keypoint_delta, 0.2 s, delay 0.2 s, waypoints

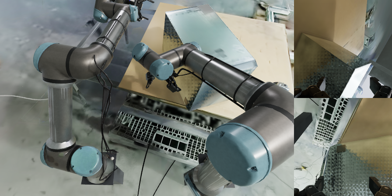R 162 712 510, 64 77 4, -6 0 100, 87. L 19 566 922, 86 49 11, 36 -75 55, 88. Camera 933, 0 86 51, 100 0 0

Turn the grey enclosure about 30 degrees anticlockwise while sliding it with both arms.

R499501500501499495501499504 L510570548515450443518485518
